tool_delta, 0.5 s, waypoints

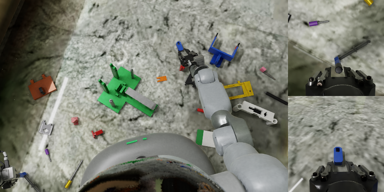R 198 1251 554, -25 63 74, 95 -1 32, 33. L -558 1174 -66, -9 100 0, 26 2 -96, 32. Camera 1261, 0 97 24, 100 0 0

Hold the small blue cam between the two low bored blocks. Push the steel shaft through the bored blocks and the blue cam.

R503497503500500500467 L502502503500501500468
